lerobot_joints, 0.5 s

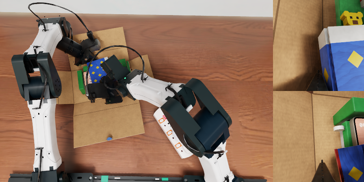R joints 45 124 81 -15 -22 -56, 322 148 44, 8 60 -79, 93 24 28, 0. L joints 5 156 134 -78 43 84, 488 191 24, -5 -68 -73, -96 -17 22, 0. Camera 43 1 750, 39 1 -92, 2 -100 -1
{"right_j1.pos": 45.1, "right_j2.pos": 123.9, "right_j3.pos": 81.3, "right_j4.pos": -15.0, "right_j5.pos": -22.5, "right_j6.pos": -56.3, "right_grip.pos": 0, "left_j1.pos": 4.7, "left_j2.pos": 156.0, "left_j3.pos": 134.0, "left_j4.pos": -77.6, "left_j5.pos": 42.8, "left_j6.pos": 83.9, "left_grip.pos": 0}

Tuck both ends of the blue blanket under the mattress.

{"right_j1.pos": 43.1, "right_j2.pos": 125.0, "right_j3.pos": 82.8, "right_j4.pos": -15.0, "right_j5.pos": -21.6, "right_j6.pos": -56.9, "right_grip.pos": 0, "left_j1.pos": 4.3, "left_j2.pos": 152.3, "left_j3.pos": 128.0, "left_j4.pos": -76.2, "left_j5.pos": 43.2, "left_j6.pos": 84.3, "left_grip.pos": 0}
